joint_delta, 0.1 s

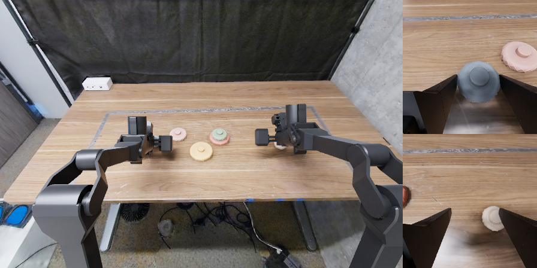R joints 0 114 75 -6 0 0, 523 -251 64, 70 0 -71, 0 -100 -1, 73. L joints -2 118 71 6 0 0, 537 235 37, 75 -2 -66, -3 -100 -1, 58. Camera 15 40 622, 69 -1 -72, -2 -100 -1

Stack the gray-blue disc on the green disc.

R457495467528496496499 L446483552435516513490
